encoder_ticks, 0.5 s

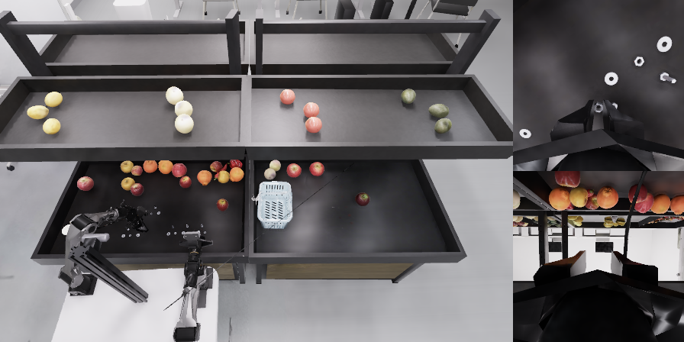R joints 0 12 -5 2 19 -2, 188 -295 274, 94 -1 -34, 1 100 -1, 29. L joints -33 128 -75 -1 44 2, 322 89 52, -2 1 -100, 56 83 -1, 12. Camera -445 -565 1627, 60 -2 -80, -4 -100 0
2043,2181,1990,2071,2262,2021,29,1672,3510,1199,2035,2550,2072,12

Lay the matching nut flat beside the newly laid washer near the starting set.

2043,2181,1990,2071,2262,2021,30,1651,3557,1227,2020,2468,2081,0
